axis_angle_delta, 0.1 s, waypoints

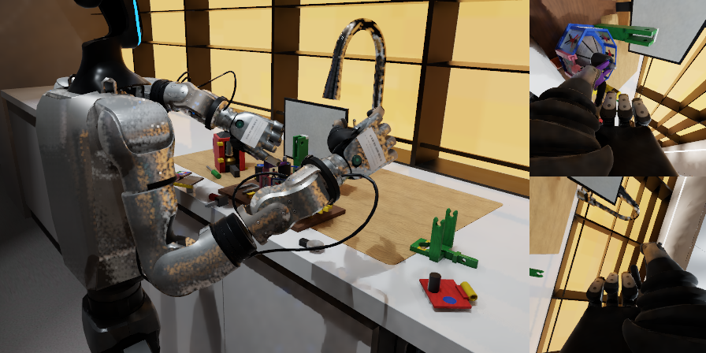R 315 -241 236, 62 74 26, -66 67 -34, 33, tips -7 -72 142, -6 -120 144, 3 -82 91, 19 -84 92, 32 -91 85. L 327 -28 118, 61 10 -78, 16 -99 0, 13, tips -1 89 135, -1 117 138, 6 89 85, 19 95 84, 32 100 78. Camera -221 -670 378, 60 73 -33, 77 -64 0

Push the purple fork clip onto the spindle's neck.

right position: 0.1 0.0 0.1; rotation: 0.37 0.41 0.83 0.3; gripper: 3.7; thumb: 0.0 -0.1 0.0; index: 0.0 0.1 0.0
left position: 0.8 0.1 0.0; rotation: -0.48 -0.64 0.60 0.8; gripper: 0.0; thumb: 0.0 0.0 0.0; middle: 0.0 0.0 0.0; ring: 0.0 0.0 0.0
